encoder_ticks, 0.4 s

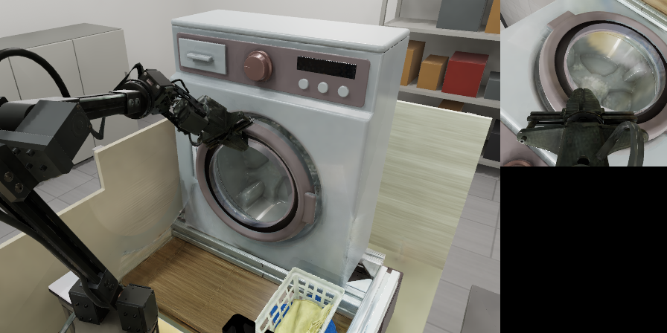R joints 20 -22 37 131 -45 -159, 293 16 310, 70 -33 -63, -18 78 -60, 0. Camera -186 -326 599, 72 49 -50, 56 -83 0
2278,1793,2467,3539,1532,242,0

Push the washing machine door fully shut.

2334,1709,2435,3585,1423,185,56
